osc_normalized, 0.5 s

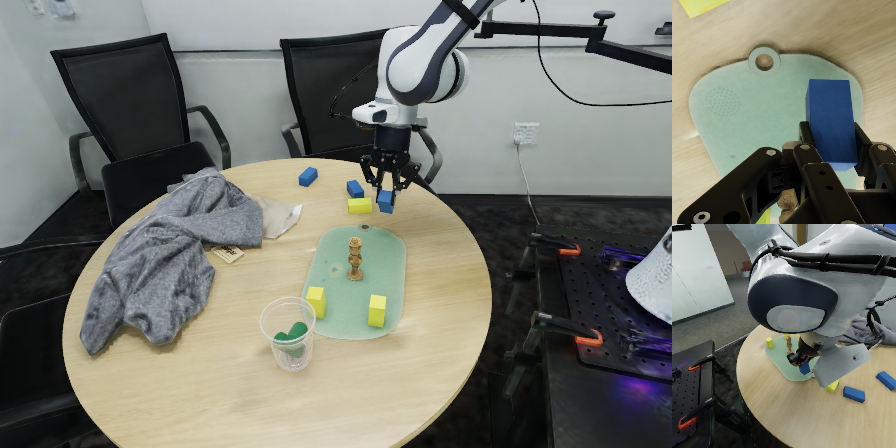R 513 -158 114, 0 29 -96, -100 7 2, 30. Camera 405 574 651, 23 -73 -64, -96 -27 -3

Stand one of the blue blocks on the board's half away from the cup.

[0.143, 0.191, -0.044, 0.514, 0.012, 0.158, 1.00]
